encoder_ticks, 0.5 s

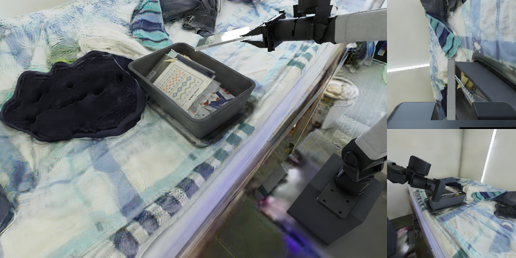R joints -23 86 56 5 -26 80, 439 -63 249, 92 8 -38, -38 -1 -92, 8. Camera 63 497 612, 47 -45 -76, -69 -73 0
1789,3025,2686,2102,1758,2957,8

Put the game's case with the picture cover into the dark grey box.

1968,2999,2678,2101,2009,3056,3
